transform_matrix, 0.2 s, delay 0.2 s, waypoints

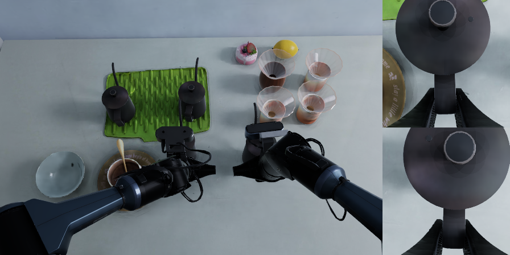R 263 -123 104, 20 2 -98, 15 -99 1, 17. L 269 78 95, 40 2 -92, 4 -100 -1, 17. Camera -1 6 862, 44 6 -90, 5 -100 -4
right matrix: 0.969 0.148 0.198 0.263 0.147 -0.989 0.018 -0.123 0.198 0.012 -0.980 0.104; gripper: 0.017
left matrix: 0.917 0.043 0.397 0.269 0.036 -0.999 0.023 0.078 0.397 -0.006 -0.918 0.095; gripper: 0.017

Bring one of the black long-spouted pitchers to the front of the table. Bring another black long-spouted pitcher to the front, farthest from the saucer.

right matrix: 0.966 0.092 0.240 0.236 0.091 -0.996 0.016 -0.177 0.241 0.007 -0.971 0.106; gripper: 0.000
left matrix: 0.904 0.071 0.421 0.231 0.064 -0.997 0.030 0.021 0.423 0.000 -0.906 0.098; gripper: 0.000
